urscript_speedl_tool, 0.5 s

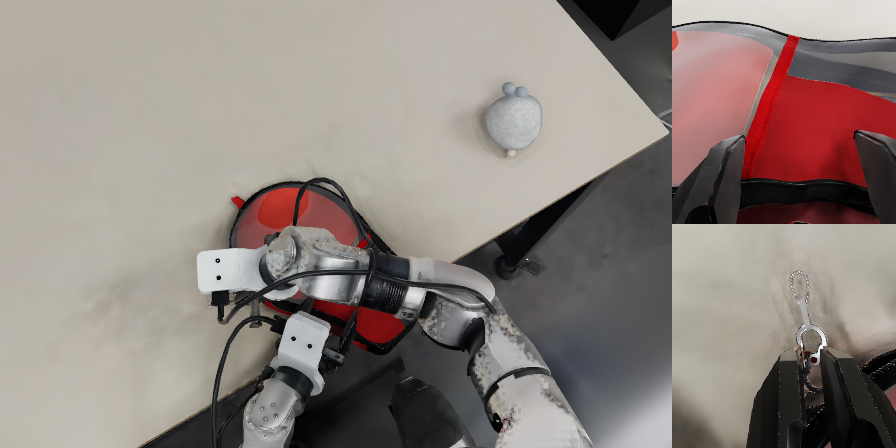R -122 812 195, -54 84 -7, -12 1 99, 8. L -1 809 181, 41 35 84, 90 -5 -42, 51. Camera 844, 0 94 34, 100 0 0

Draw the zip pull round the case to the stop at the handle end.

speedl(in_tool([0.012, 0.024, 0.006, -0.03, 0.14, 0.04]), a=5) # right
rq_move(255) # right
speedl(in_tool([0.000, 0.000, 0.000, 0.01, 0.00, 0.00]), a=5) # left
rq_move(98) # left
